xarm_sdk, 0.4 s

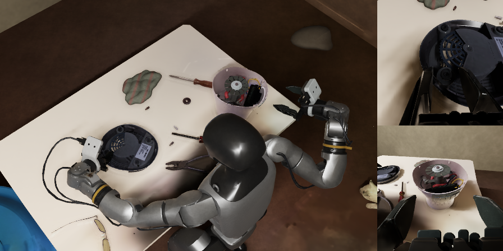R 98 -314 180, 93 24 -29, 24 -97 -4, 82. L 384 180 41, 38 -75 -54, -89 -46 2, 34. Camera -257 392 1210, 39 -35 -85, -66 -75 0
right.set_servo_cartesian([97.5, -314.3, 180.4, -171.9, -73.1, 6.2])
right.set_gripper_position(850)
left.set_servo_cartesian([383.6, 180.5, 40.5, 178.2, -57.1, -61.2])
left.set_gripper_position(352)

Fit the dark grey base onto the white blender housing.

right.set_servo_cartesian([97.9, -314.4, 180.4, -172.0, -73.1, 6.3])
left.set_servo_cartesian([383.2, 179.6, 33.9, 178.0, -57.2, -61.0])
left.set_gripper_position(0)
